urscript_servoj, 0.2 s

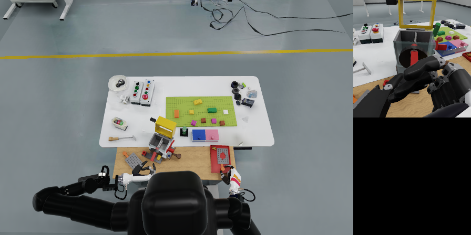R joints -45 -20 69 108 -104 -35 -10, 238 -314 31, 71 61 -34, 68 -72 14, 32, tips -71 110 181, -80 171 201, -69 120 145, -87 120 134, -108 124 126. L joints -47 72 10 -121 -120 15 38, 247 124 180, 85 -33 -42, -36 -93 1, 33, tips -1 139 171, 4 196 183, 17 143 132, 32 153 122, 53 161 116. Camera 17 -17 1193, 45 -1 -89, -1 -100 0
servoj([-0.7864, -0.3452, 1.2034, 1.8823, -1.8185, -0.6107, -0.1809]) # right
rq_move(168) # right
set_thumb([-0.071, 0.110, 0.181]) # right
set_index([-0.080, 0.171, 0.201]) # right
set_middle([-0.069, 0.120, 0.145]) # right
set_ring([-0.087, 0.120, 0.134]) # right
set_little([-0.108, 0.124, 0.126]) # right
servoj([-0.8186, 1.2562, 0.1763, -2.1172, -2.0964, 0.2668, 0.6553]) # left
rq_move(167) # left
set_thumb([-0.001, 0.139, 0.171]) # left
set_index([0.004, 0.196, 0.183]) # left
set_middle([0.017, 0.143, 0.132]) # left
set_ring([0.032, 0.153, 0.122]) # left
set_little([0.053, 0.161, 0.116]) # left

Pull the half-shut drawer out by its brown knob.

servoj([-0.8713, -0.3635, 1.2759, 1.9390, -1.8052, -0.5642, -0.1361]) # right
rq_move(151) # right
set_thumb([-0.071, 0.111, 0.181]) # right
rq_move(156) # left
set_index([0.004, 0.195, 0.183]) # left
